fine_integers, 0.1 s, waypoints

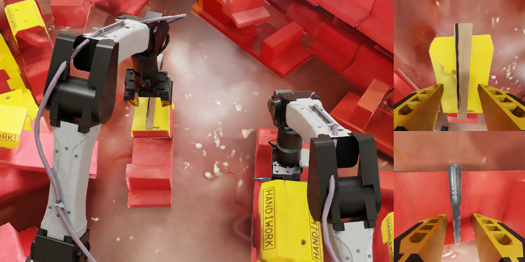R 407 -54 38, -13 -13 -98, -95 -26 16, 39. L 454 317 116, 6 4 -100, 35 -94 -1, 57. Camera -127 -43 934, 54 22 -81, 38 -93 0
40721,-5353,3773,23540,-17931,-440,3910,45353,31681,11567,-30653,-5587,-998,5708

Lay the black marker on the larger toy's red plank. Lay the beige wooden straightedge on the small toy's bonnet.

41342,-5209,4631,23649,-17999,-282,4038,45926,31599,12679,-30674,-5548,-1089,6040
